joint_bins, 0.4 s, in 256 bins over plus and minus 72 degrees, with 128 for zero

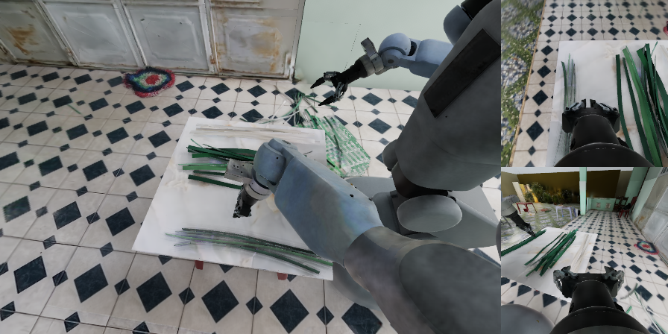R joints -112 76 72 135 19 -31 -38, 302 -335 142, 79 21 -57, 27 -96 1, 103. L joints -28 -50 81 -98 -141 18 -56, 534 146 54, 34 -1 -94, -3 -100 0, 14. Camera 448 457 722, 7 -59 -80, -99 -13 0

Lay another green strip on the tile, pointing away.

128 128 128 128 128 128 128 255 127 138 130 129 134 135 136 31
